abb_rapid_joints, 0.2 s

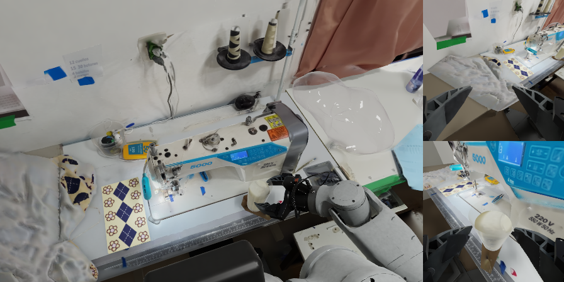R joints -142 -44 122 -124 33 19 38, 321 -262 103, 61 55 -57, 67 -74 0, 79. L joints 142 -44 -169 -99 -29 28 -82, 260 509 268, 71 -40 -59, -50 -86 -2, 79. Camera -2 9 892, 57 -18 -80, -31 -95 0
T_ROB_R: MoveAbsJ [-142.1,-43.7,122.0,-124.1,32.6,18.9,37.6], vmax, fine, tool0;
T_ROB_R: g_MoveTo 78.8;
T_ROB_L: MoveAbsJ [141.9,-43.7,-168.9,-99.1,-28.7,28.0,-82.1], vmax, fine, tool0;
T_ROB_L: g_MoveTo 78.8;

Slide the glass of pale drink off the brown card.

T_ROB_R: MoveAbsJ [-140.3,-42.9,119.5,-123.3,32.4,19.2,36.2], vmax, fine, tool0;
